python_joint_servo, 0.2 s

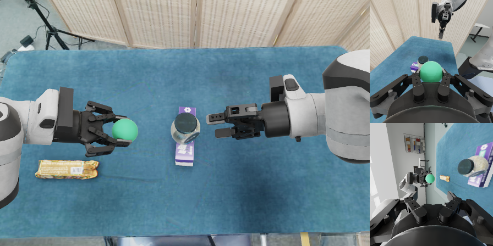R joints 5 -5 -9 -140 72 98 -90, 431 -47 320, -7 95 -30, 2 -30 -95, 85. L joints -8 -13 22 -148 -60 114 79, 429 171 268, 15 -83 -54, -97 -24 9, 51. Camera 220 5 843, 38 3 -92, 5 -100 -1
right.servo_j([0.084, -0.093, -0.148, -2.443, 1.255, 1.703, -1.567])
right.gripper.move(0.085)
left.servo_j([-0.139, -0.230, 0.383, -2.580, -1.044, 1.990, 1.373])
left.gripper.move(0.051)

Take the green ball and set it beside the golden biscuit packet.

right.servo_j([0.080, -0.089, -0.153, -2.438, 1.244, 1.698, -1.567])
left.servo_j([-0.092, -0.248, 0.351, -2.599, -0.924, 2.139, 1.183])
left.gripper.move(0.011)
